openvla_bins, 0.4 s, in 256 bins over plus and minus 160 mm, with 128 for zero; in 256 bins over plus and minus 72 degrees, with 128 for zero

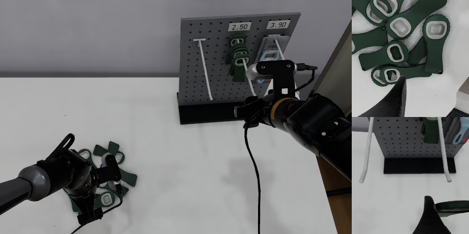R 181 -25 623, -7 -14 99, 100 -6 6, 45. L -226 204 738, -12 48 87, 39 83 -41, 99. Camera 844, 1 -54 -84

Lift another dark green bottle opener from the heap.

127 127 130 128 128 128 82 127 129 132 129 128 127 150
